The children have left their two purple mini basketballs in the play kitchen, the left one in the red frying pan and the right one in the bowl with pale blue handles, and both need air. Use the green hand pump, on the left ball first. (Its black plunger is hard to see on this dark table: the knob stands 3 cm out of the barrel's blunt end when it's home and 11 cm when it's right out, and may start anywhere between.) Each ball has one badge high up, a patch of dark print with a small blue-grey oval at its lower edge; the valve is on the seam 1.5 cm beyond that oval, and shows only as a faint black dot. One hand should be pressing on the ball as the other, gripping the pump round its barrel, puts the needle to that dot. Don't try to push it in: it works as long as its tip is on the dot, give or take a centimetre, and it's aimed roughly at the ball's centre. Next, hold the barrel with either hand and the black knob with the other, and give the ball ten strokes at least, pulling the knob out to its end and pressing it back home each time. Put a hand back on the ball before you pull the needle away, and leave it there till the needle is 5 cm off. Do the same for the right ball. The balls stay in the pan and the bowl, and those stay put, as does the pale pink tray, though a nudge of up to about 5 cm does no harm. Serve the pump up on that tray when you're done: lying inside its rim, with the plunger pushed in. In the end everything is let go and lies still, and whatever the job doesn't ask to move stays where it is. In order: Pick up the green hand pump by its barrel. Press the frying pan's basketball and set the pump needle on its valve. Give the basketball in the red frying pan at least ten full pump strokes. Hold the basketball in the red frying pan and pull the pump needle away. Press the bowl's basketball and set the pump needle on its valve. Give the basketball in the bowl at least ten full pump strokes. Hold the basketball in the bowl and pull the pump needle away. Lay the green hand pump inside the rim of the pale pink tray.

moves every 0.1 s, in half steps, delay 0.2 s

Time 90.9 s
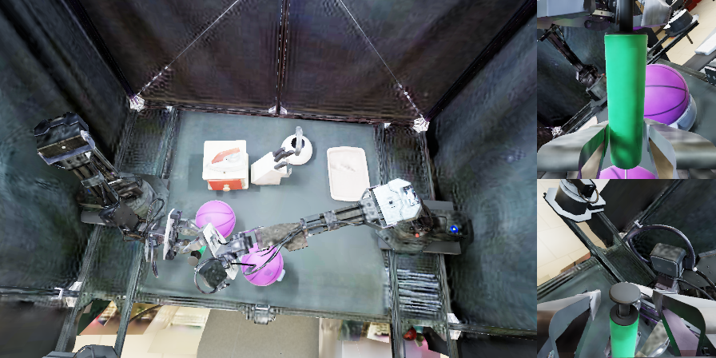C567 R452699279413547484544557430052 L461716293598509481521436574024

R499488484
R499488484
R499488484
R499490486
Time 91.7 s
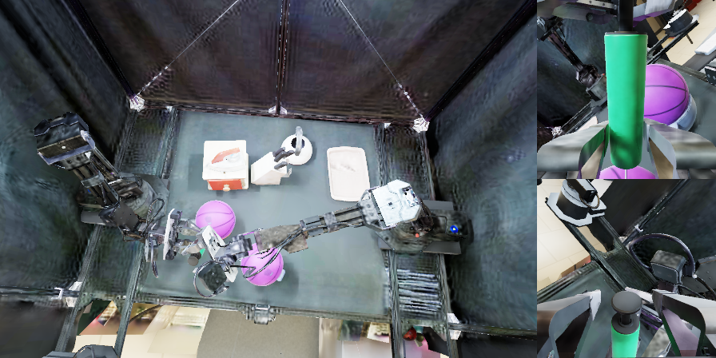C567 R452698277413546483544557430052 L461716293598509481521436574024

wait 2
R500500500500502500460
R500498500500502500460
R500500498500500500462
R500500498500500500476
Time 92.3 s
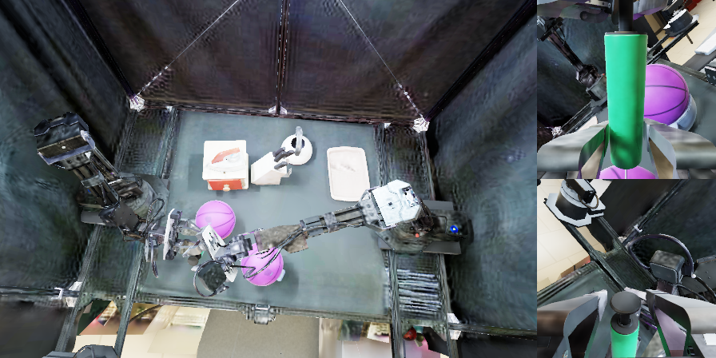C567 R452697277413546484543557430032 L461716293598509481521436574024

R500502500500500498477
R500502500500500498477
hold
hold
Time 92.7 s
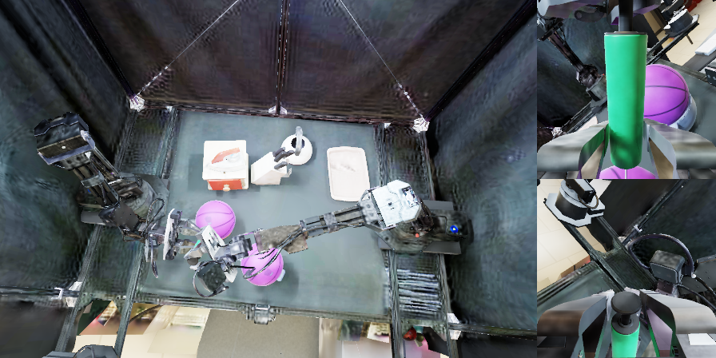C567 R451697277413546484543557430025 L461716293598509481520436574024

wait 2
R501490490 L500500498
R499478478
R499456458
R498438442 L500500498
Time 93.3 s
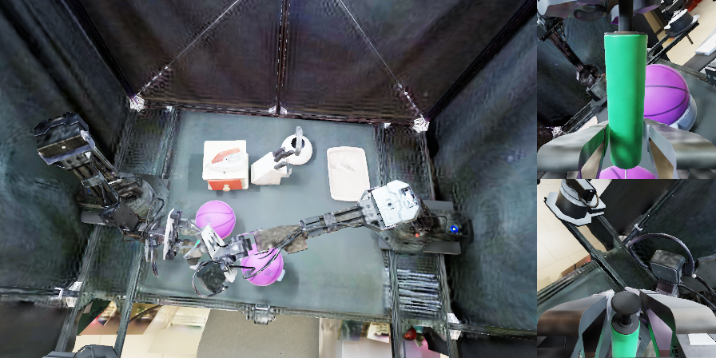C567 R451697277413547484543556430025 L461716293598509481520436574024

R501450452
R501446452 L502498496
R500440446 L502498496
R500442444 L502498496
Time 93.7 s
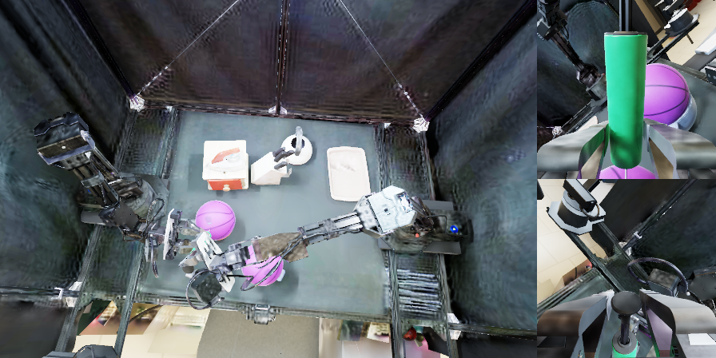C567 R451689271413548485543556430025 L461716293598510481520436574024

R501446448
R504464464
R504478476 L500498496
R506500496
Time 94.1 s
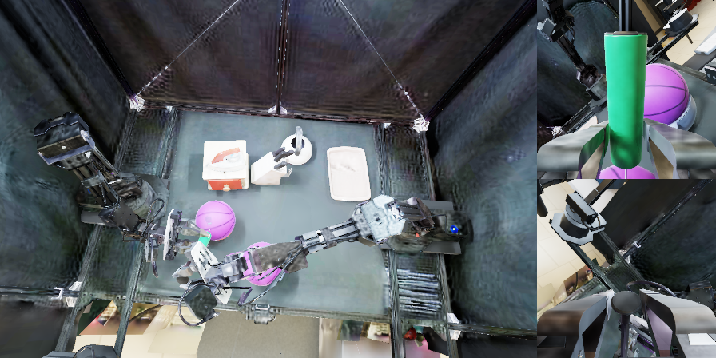C567 R450682264413548485543557430025 L461716293598510481521436574024

R507516510
R510532527
R511548547 L502496498
R509544540
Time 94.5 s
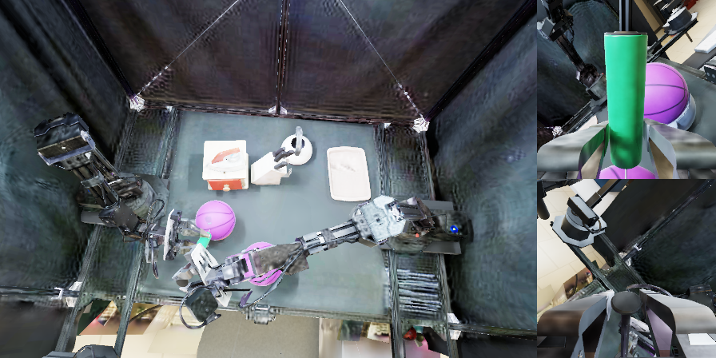C567 R450684265413546484543557430025 L461717293598510481521435573024

R509548545
R509552551
R507542542
R507536538
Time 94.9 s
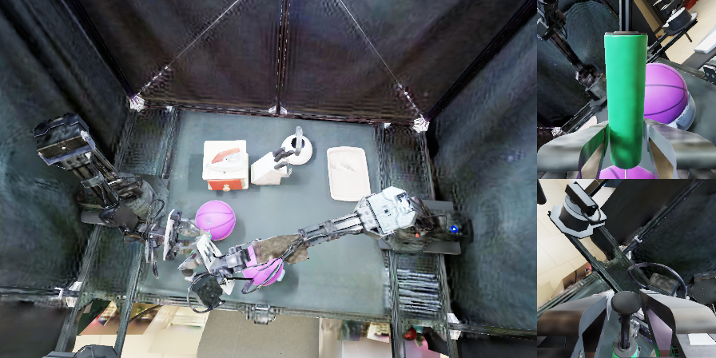C567 R451692272413546483543557430025 L461717293598510481521435573024

R508536536
R508528528
R505514518
R504496500
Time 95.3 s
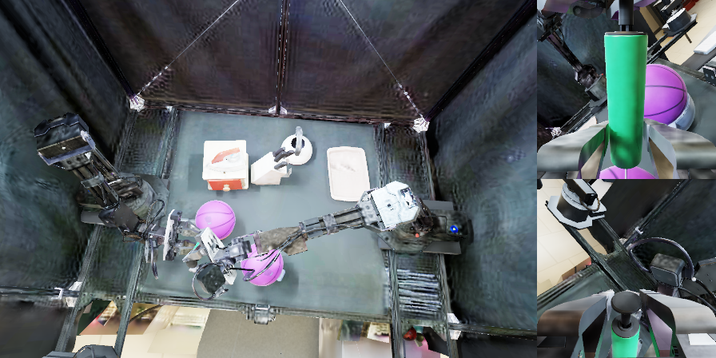C567 R451698276413546483543556430025 L461717292598510481521435573024

R503482490
R500460470
R497442450
R499448454 L498506506
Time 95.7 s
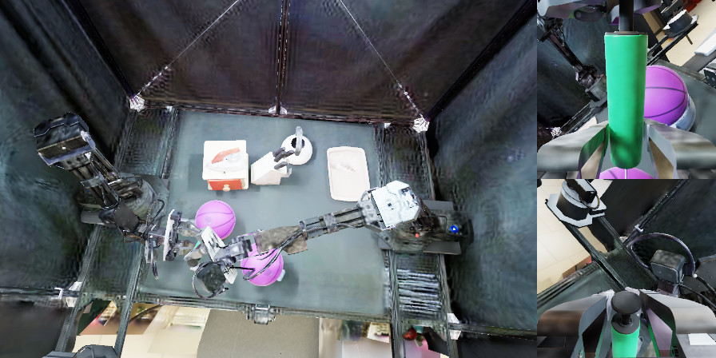C567 R451696276413548484544555429025 L461716292598509480520436574024

R499444450 L498506504
R498438444 L498504504
R499448454 L498506504
R503454458 L498506504
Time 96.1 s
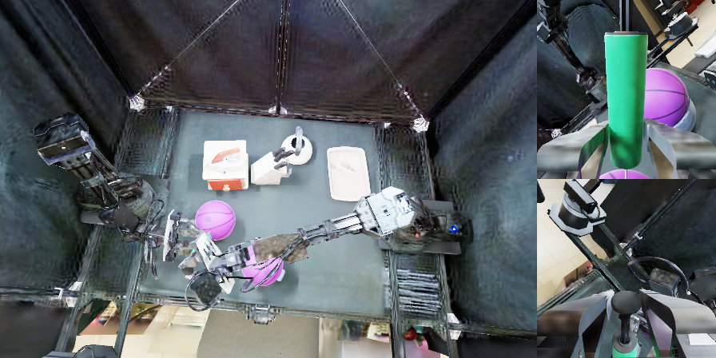C567 R450688269414548484543555429025 L461715292598509480521436574024

R501458460 L498504504
R502466470 L498504502
R505476478 L498504502
R506502498
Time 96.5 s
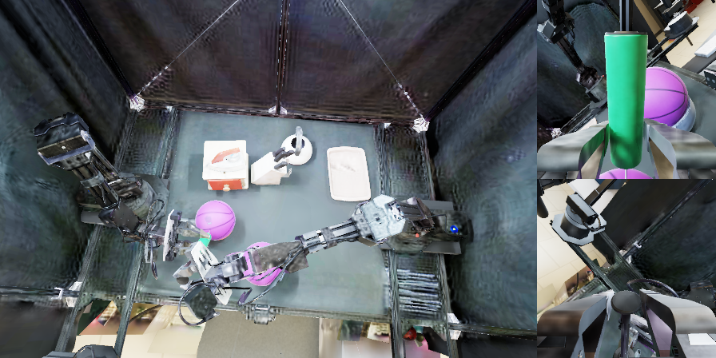C567 R450682264413548485543556429025 L461716292598509481521436574024

R507514510
R508534530
R509550547 L502496498
R509544540 L502496498
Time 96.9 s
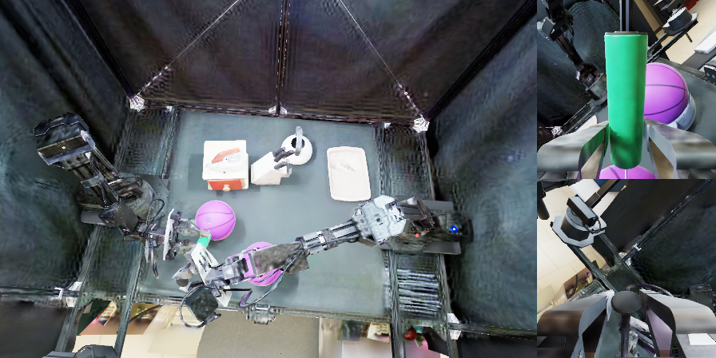C567 R450684265413546484543557430025 L461717293598510481521435573024

R507546546 L502496498
R509554551 L502496498
R509542542 L500496498
R507540538 L502496498
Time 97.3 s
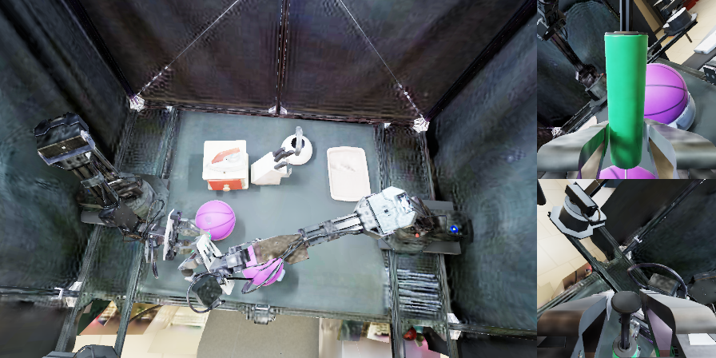C567 R451692272413546483543557430025 L461717293598510481521435573024

R508536536
R506526528
R505514518
R504494498
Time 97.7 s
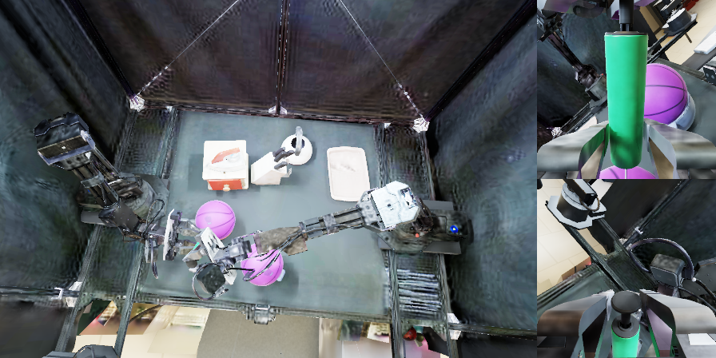C567 R451698277413546483543556430025 L461717293598510481521435573024

R503480488
R502458468
R499446452
R499442450 L498504502
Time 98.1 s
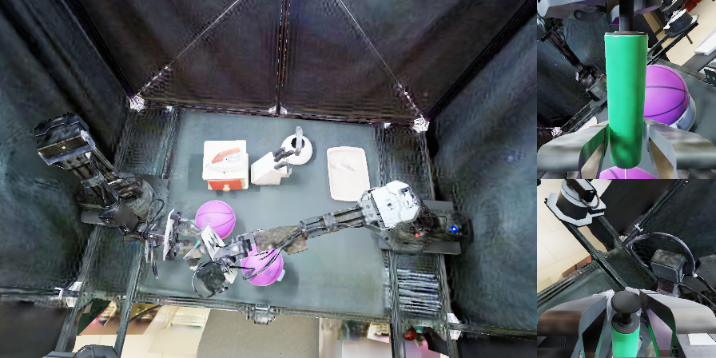C567 R451696276413548484543555429025 L461716292598509481520436574024

R499448454 L498504500
R499456460 L498504502
R502462464
R502468468
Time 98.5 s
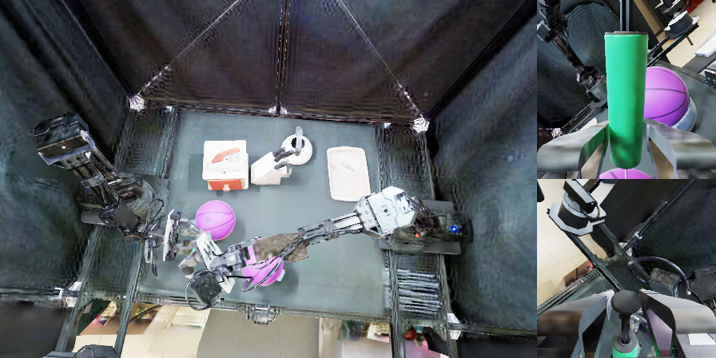C567 R451689270413548484543556429025 L461716292598509481520436574024

R502472470 L498504500
R502472474
R502476474
R503482480
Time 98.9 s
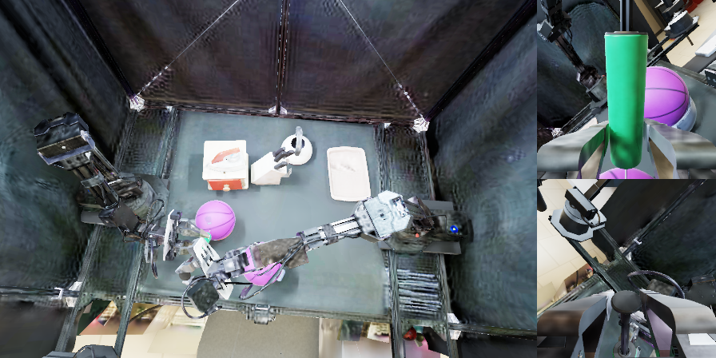C567 R450685267413548485543556429025 L461716292598509481520436574024

R505482480
R503478478
R503478478
R503484482
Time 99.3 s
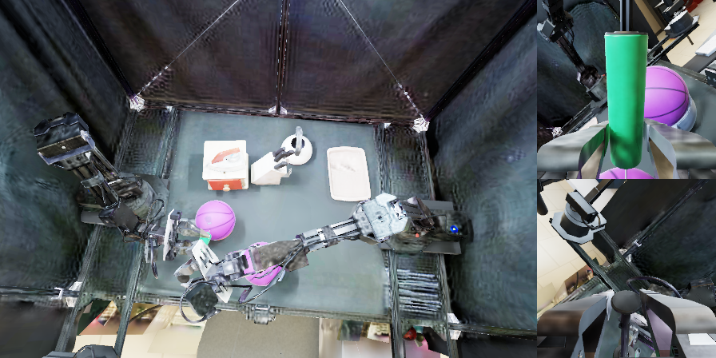C567 R450684266413548485543556429025 L461716292598509481520436574024

R505486486
R505490488
R505490488
R505488488
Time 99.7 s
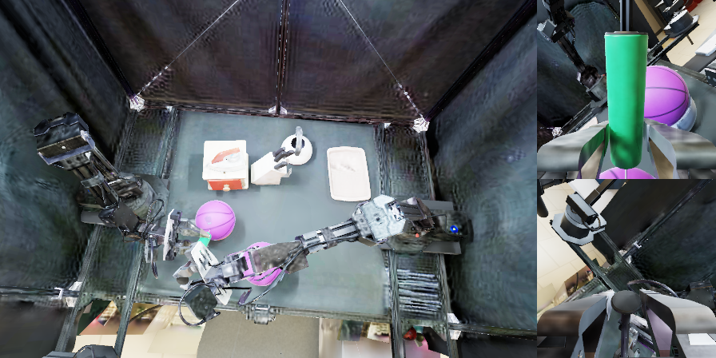C567 R450683265413548485543556430025 L461716293598509481520436574024

R503488490
R503488490
R503490490
R503492492
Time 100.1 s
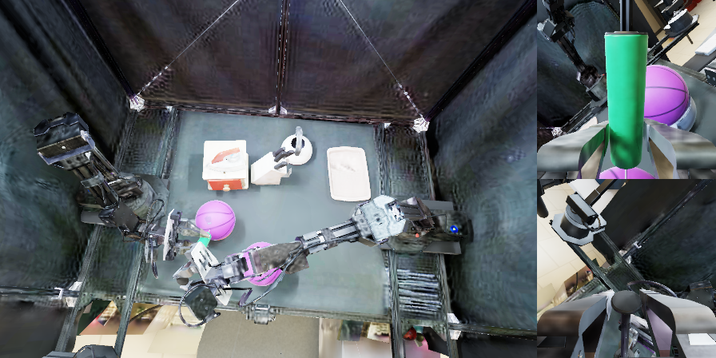C567 R450683264413547485543557430025 L461716293598509481520436574024

R504494494
R502496496
R502496496
R502496496
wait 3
R503512510
R503524520
R505544540
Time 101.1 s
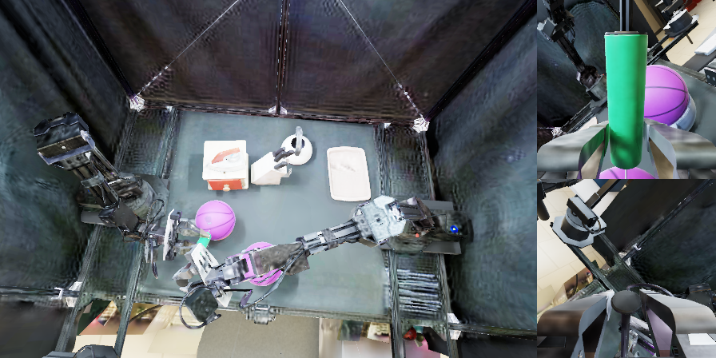C567 R450682264413546484543557430025 L461716292598510481521436574024

R504566558
R500562554
R496574566500504494490
R497584572502504494490
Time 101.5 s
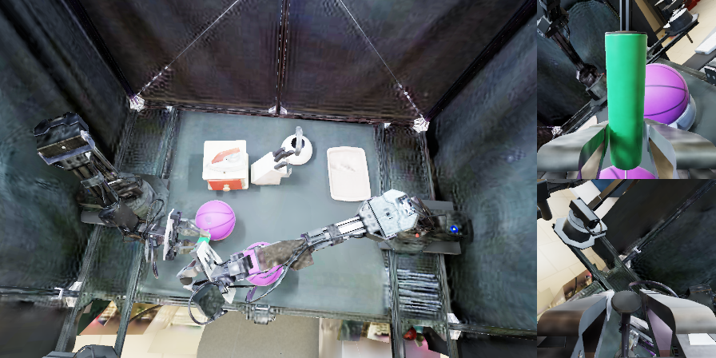C567 R452685266412543482543558431025 L461716293598510481521436574024

R497582576501506492490
R497578572501506492490
R498560554501506492490
R497546544502506494490
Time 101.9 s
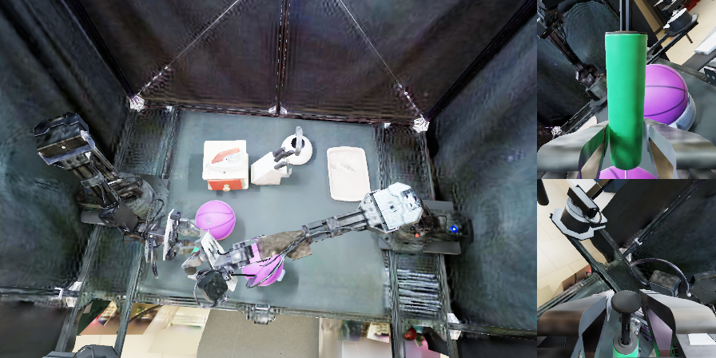C567 R452693272412543481543557431025 L461716293598510481521436574024

R498526524504506494490
R497508512504506494490
R493486492502504494490
R490466473
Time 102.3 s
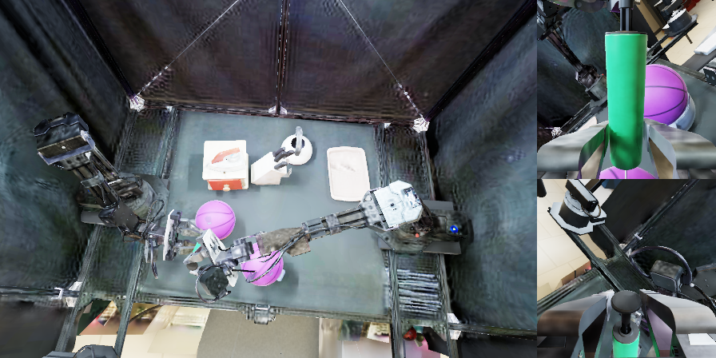C567 R452694274412544482543557430025 L461716293598509481521436574024

R491476479
R490472475
R488468471
R489478481
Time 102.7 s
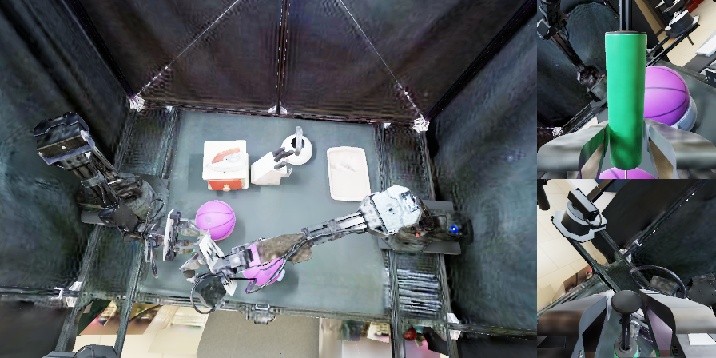C567 R452686268412545482543557430025 L461716293598509481520436574024

R489486487
R489488489
R489492493
R494496494 L500504502
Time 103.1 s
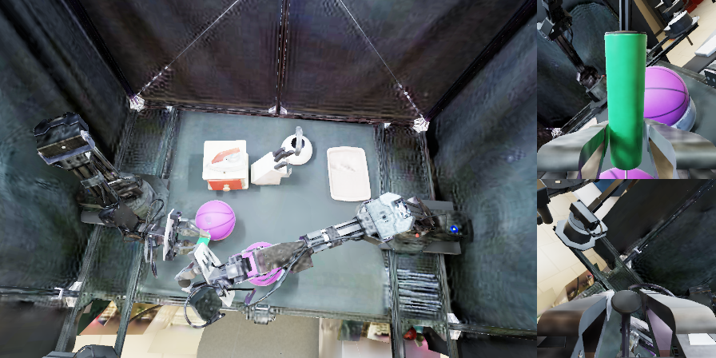C567 R451681263413546483543556429025 L461716292598509480521436574024

R496512506 L500504504
R497526518 L500506504
R501546538 L502504506
R502562560 L502500504
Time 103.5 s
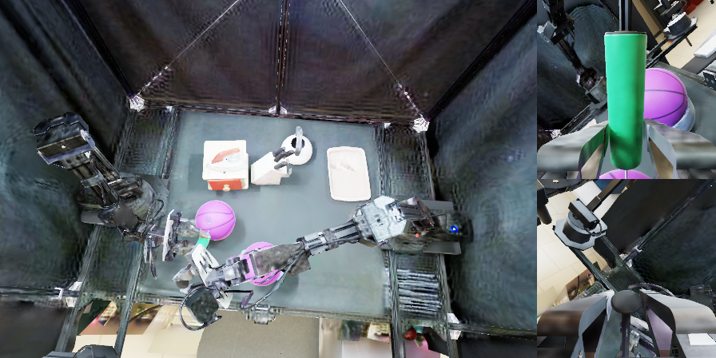C567 R451682262413546483543556430025 L461716292598509480521435573024

R500558558 L500498502
R497574572504506494490
R496582582504506494490 L500496502
R495572575504506494490 L500496502
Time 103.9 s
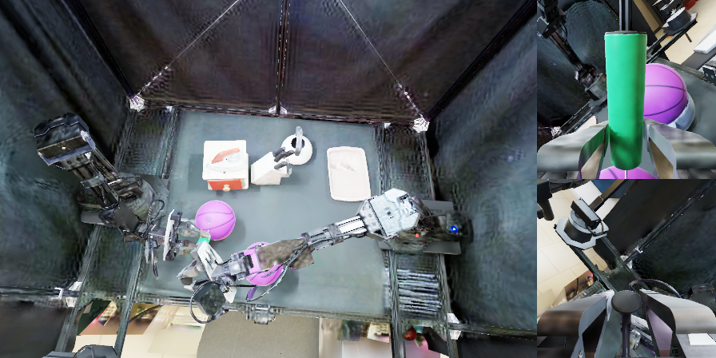C567 R452686266412543481543557431025 L461717292598511481521435573024

R495568569501506492490 L500496500
R496564566504506494490
R496556558504506494490
R497546546504506494490
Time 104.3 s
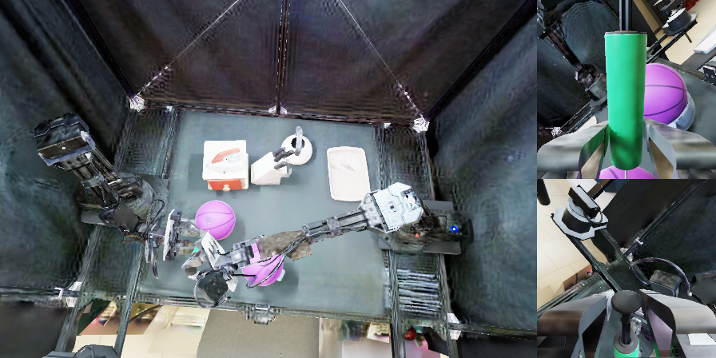C567 R452693272412543480544557430025 L461717292598510481521435573024

R496522528504506494490
R495508516504506494490
R492484495504504494490
R490466475504504496490
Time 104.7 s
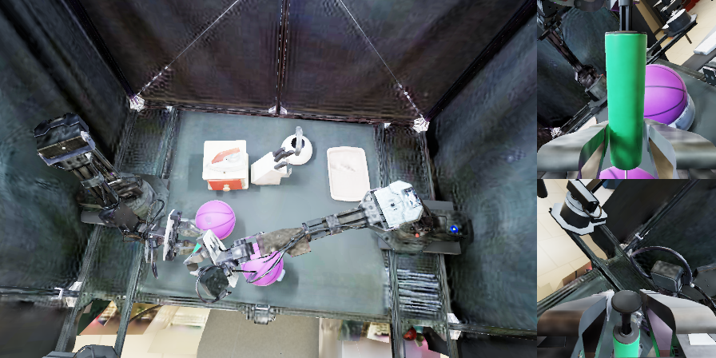C567 R452694274412544482543557430025 L461716292598509481521436574024

R490476477 L500504500
R488474475 L500506498
R486472471 L500506500
R489480481 L500504500
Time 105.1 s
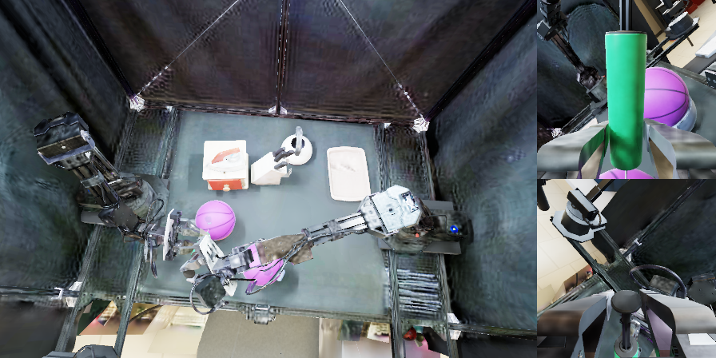C567 R452686268412545483543556429025 L461716292598509481520436574024

R489486487
R489488489
R489492493
R494496494
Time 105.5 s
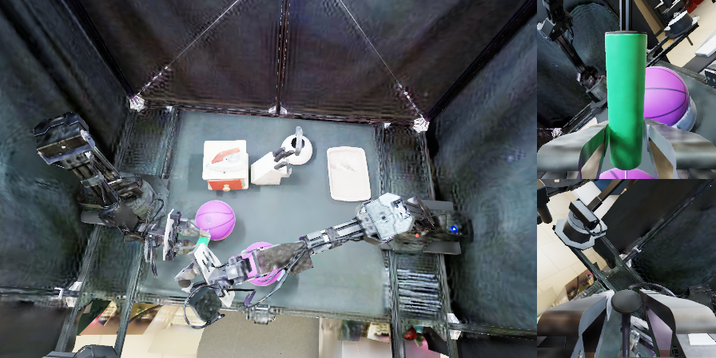C567 R451681263413547484543556429025 L461716292598509480520436574024

R496508506 L500504502
R499524516 L500504502
R501544538
R502554554
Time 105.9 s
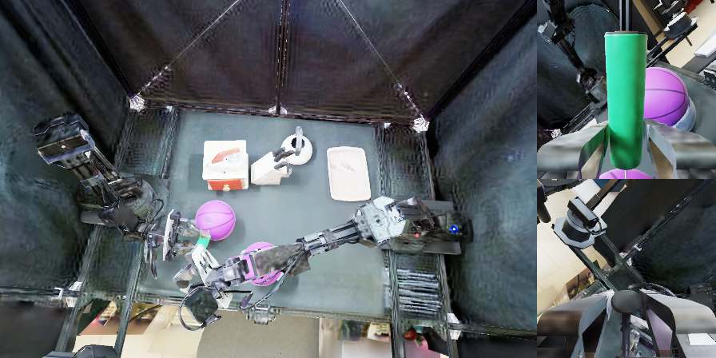C567 R451682263413546484543556429025 L461716292598510480521435573024

R498560560
R494566567502504496490 L500496498
R494564567502504494490 L500496498
R494562563504506494490 L500496498
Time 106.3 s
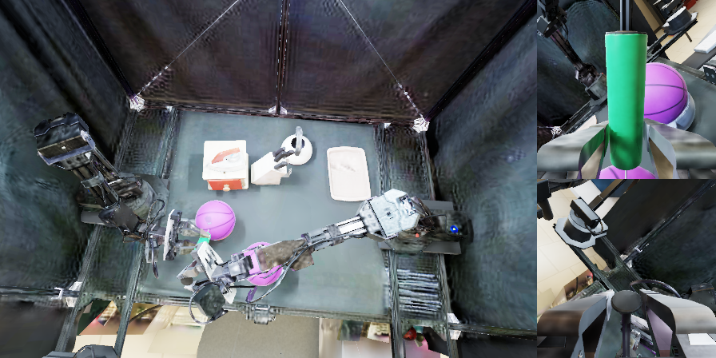C567 R452686266412543481543557430025 L461717293598511481521435573024

R496556556504506494490 L500496498
R495552552504506494490
R495548548504506494490
R495546548504504494490
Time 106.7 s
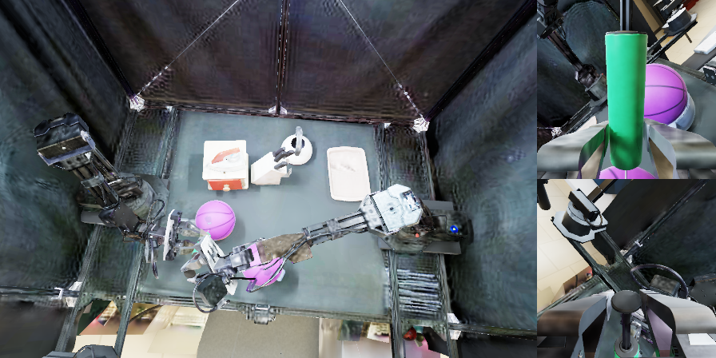C567 R452691270412543481543557430025 L461717292598510481521435573024

R495544548504504494490
R495546548503506492490
R495544544504506494490
R495542542504506494490
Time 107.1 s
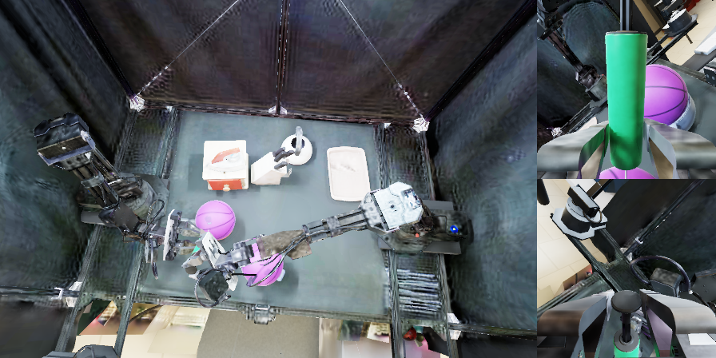C567 R452693272412543481543557430025 L461716292598510481521435573024

R497536538504504494490
R497536538503504492490
R496536536505506492490
R494536536506506494490
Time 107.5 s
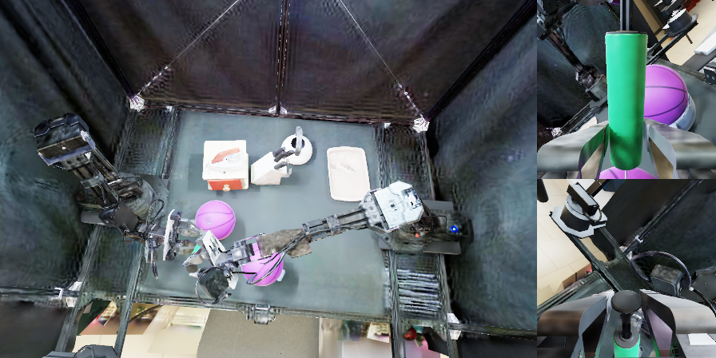C567 R452693272412543480543557430025 L461716292598510481521435573024

R496532530504504494490
R496524524502504496490
R495516516
R497512512
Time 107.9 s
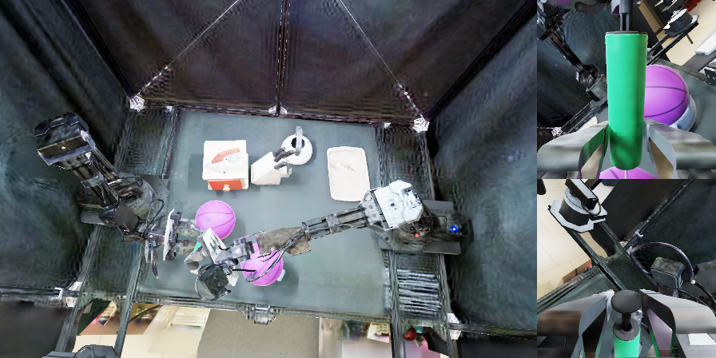C567 R452696275412545482543556430025 L461716293598509481520436574024

R497510508
R496506506
R498504502
hold
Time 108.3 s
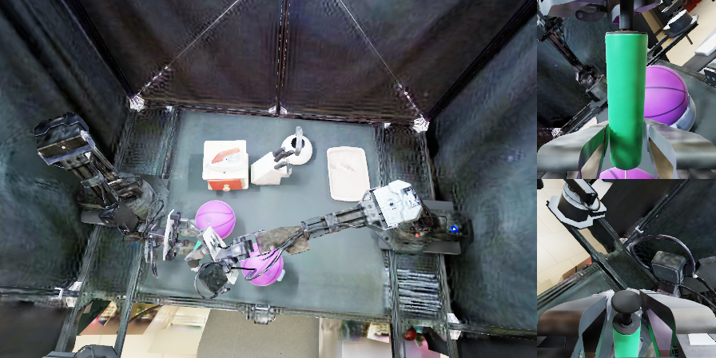C567 R452697276413546483543556429025 L461716292598509481521436574024

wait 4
R499486490
R499476480
R495454460
R494430444
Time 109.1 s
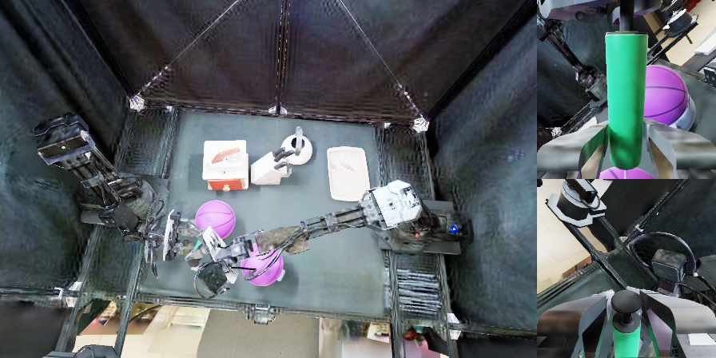C567 R452698276413547484543556429025 L461716292598510481521436574024

R499434448500496504490
R500424438501494508490 L502502502
R500418434498496506490
R501416432499494508490
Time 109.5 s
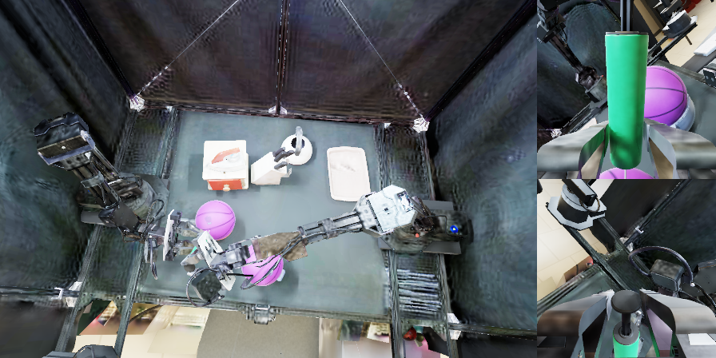C567 R451693272414549486544555429025 L461716292598509480521435573024

R504422438499496508490
R505442454498496506490
R508454465498496506490
R509478485498496506490
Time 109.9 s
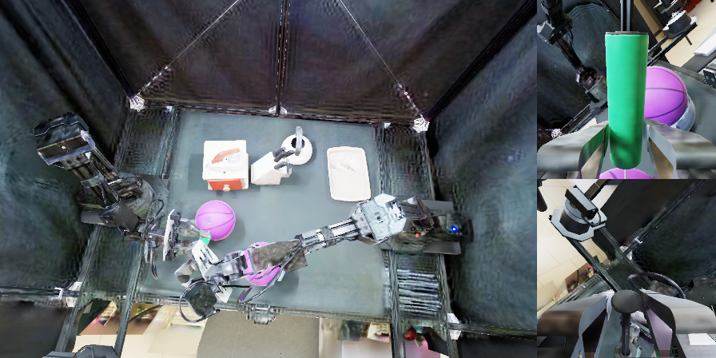C567 R450685265414549486543556429025 L461716292598509480521435573024

R510492497498496506490
R511514517498496506490
R512530535496498504490
R512524527
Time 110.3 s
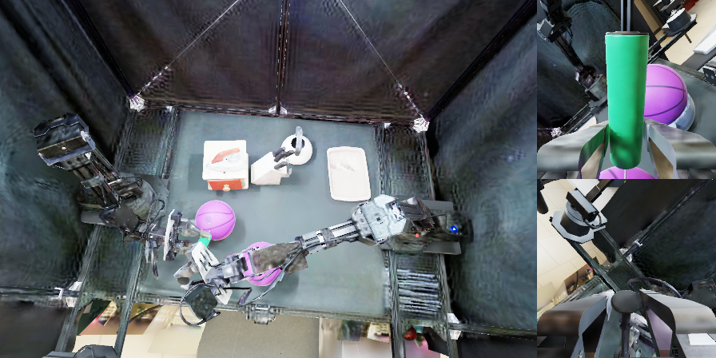C567 R450687266413548485543557430025 L461717292598510481521435573024

R510528531
R511532539
R510522527
R509518521
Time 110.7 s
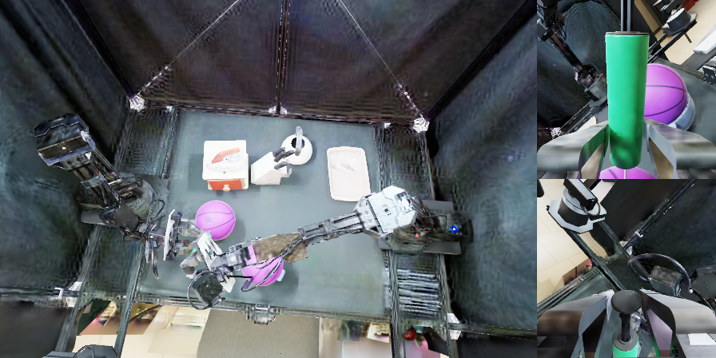C567 R451695274413547484543557430025 L461717292598510481521435573024

R507516520
R507506512
R505504508
R504490494
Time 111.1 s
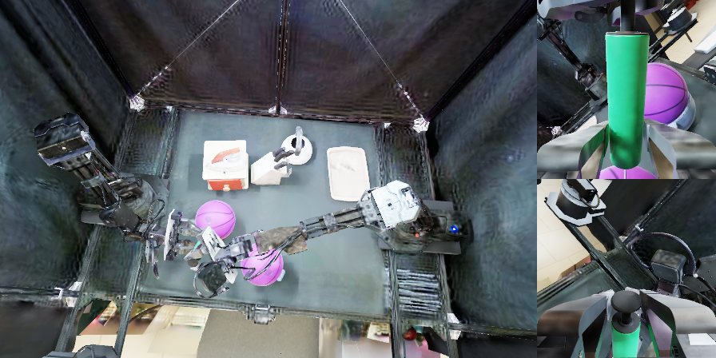C567 R452698277412545483543557430025 L461717293598510481521435573024

R501476484
R502458464 L500498496
R498438446 L498500496
R498440444 L498504496
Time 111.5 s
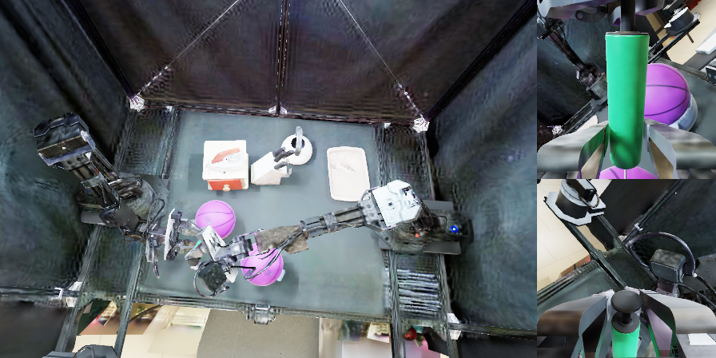C567 R452697277413547485543556430025 L462716293598509481520436574024

R499426432498494506490 L498506498
R501418424498494506490 L500506500
R503426432498494506490 L500506500
R506430437498494506490 L500506500
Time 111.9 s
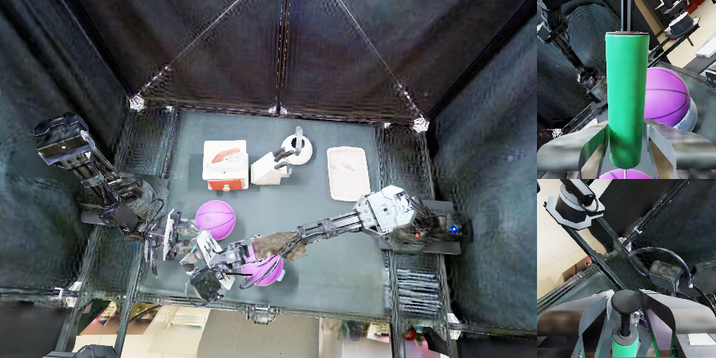C567 R450691271414549486543556429025 L461716292598509481520436574024

R506434439496496506490
R508444447496496506490
R509454459496494506490
R511476479496494506490
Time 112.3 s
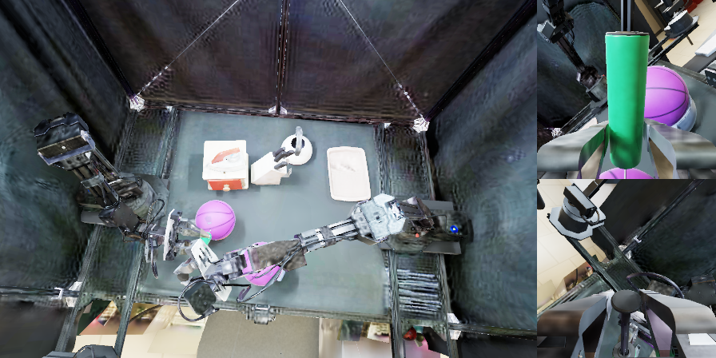C567 R449685266414549486543556429025 L461716292598509481521436574024

R512492493496494506490
R515512513496496506490
R514528533 L500496500
R514520527 L500494500
